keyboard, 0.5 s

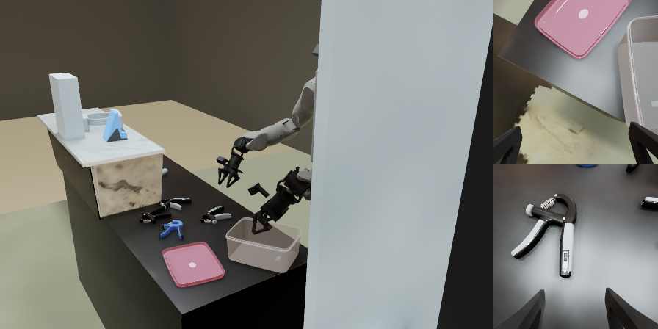R -109 808 1941, -42 77 -47, -74 1 67, 52. L 46 675 1273, -51 82 26, 47 0 88, 89. Base. Head 0 55. Camera 937, 0 34 94, 100 0 0

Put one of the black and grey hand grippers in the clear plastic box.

R> x1 B 23 10 0.0
